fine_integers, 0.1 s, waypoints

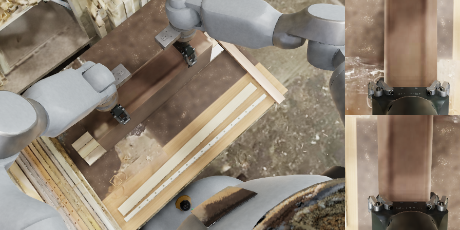R 513 -219 123, 2 4 -100, 98 18 3, 83. L 468 38 127, 4 -7 -100, -98 -18 -3, 85. Camera 113 60 1246, 22 -14 -97, -54 -84 0
51336,-21921,12332,-20060,-24029,-708,8284,46783,3797,12689,23849,-19983,1142,8526

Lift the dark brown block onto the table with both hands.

52208,-22132,13621,-20186,-23998,-846,4185,47661,3688,13885,23909,-20060,1108,4406
